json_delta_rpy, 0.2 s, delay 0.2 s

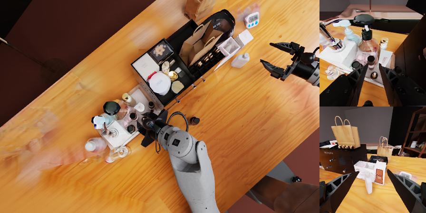R 461 -298 171, 92 27 -28, 28 -96 -1, 82. L 575 243 129, 68 23 -70, 33 -94 1, 34. Camera 476 222 918, 11 -9 -99, -63 -78 0

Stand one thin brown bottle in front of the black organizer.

{"left": {"position": {"x": 0.0, "y": 0.1, "z": -0.9}}}
